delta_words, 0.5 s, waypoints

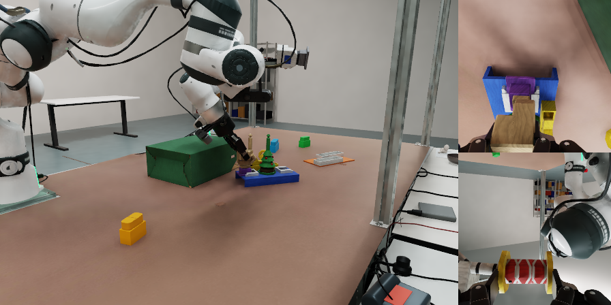R 70 -30 991, 14 -5 99, -99 -1 14, 60. L 54 293 1139, 54 83 15, -31 3 95, 41. Camera 397, 0 24 97, 100 0 0

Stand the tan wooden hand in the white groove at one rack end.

R right 0 tipaway 0 close 39 L right 11 down 3 away 4 ccw 1 tipleft 1 close 40
